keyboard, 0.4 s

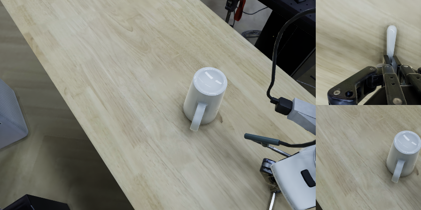R 248 520 74, 0 100 0, 89 0 -46, 9. Camera 535, 0 89 45, 100 0 0

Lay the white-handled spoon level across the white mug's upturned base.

> a7 r30 w11 x9
